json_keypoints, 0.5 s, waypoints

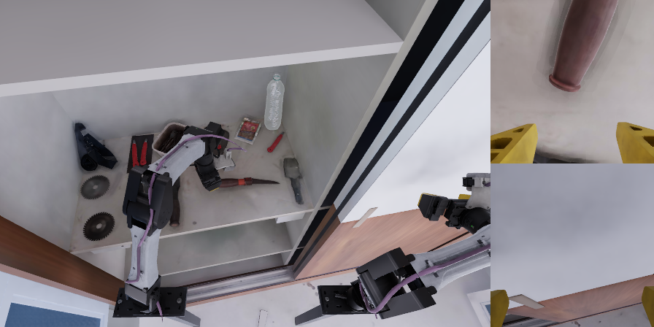R 191 -480 310, 84 1 -54, -2 -100 -4, 94. L 387 153 80, 3 0 -100, -89 -45 -2, 56. Camera -109 35 906, 57 -2 -82, -1 -100 1
{"right": {"points": [89.8, -481.2, 375.4, 191.6, -423.2, 312.6, 189.5, -537.5, 307.9]}, "left": {"points": [383.6, 152.4, 200.1, 352.7, 135.6, 79.2, 420.6, 169.9, 81.0]}}

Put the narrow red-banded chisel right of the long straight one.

{"right": {"points": [89.8, -481.1, 375.4, 191.6, -423.1, 312.7, 189.5, -537.4, 307.9]}, "left": {"points": [413.0, 89.8, 185.9, 373.4, 89.0, 66.4, 449.8, 94.5, 65.6]}}
